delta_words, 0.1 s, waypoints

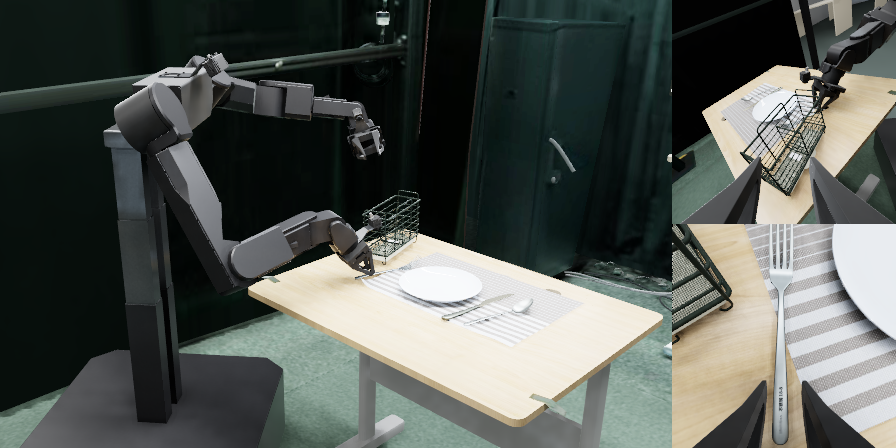R 82 779 1797, 56 80 24, 41 -1 -91, 26. L 103 568 2139, 15 21 -97, -94 32 -8, 36. Camera 802, 0 34 94, 100 0 0

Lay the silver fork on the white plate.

R left 5 down 14 tipleft 1 close 1 L right 0 tipaway 1 open 1
